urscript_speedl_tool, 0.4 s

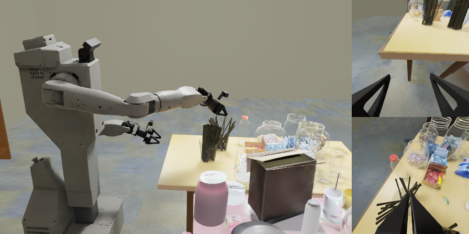R 288 644 1809, 73 63 26, 31 4 -95, 5. L -114 886 1991, 92 38 -8, -8 -2 -100, 89. Base. Camera 881, 0 34 94, 100 0 0

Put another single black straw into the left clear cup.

speedl(in_tool([-0.041, -0.003, 0.024, 0.01, -0.02, 0.01]), a=5) # right
rq_move(248) # right
speedl(in_tool([0.000, 0.000, 0.000, 0.00, 0.00, 0.00]), a=5) # left
rq_move(2) # left
set_base([0.000, 0.000, 0.000])
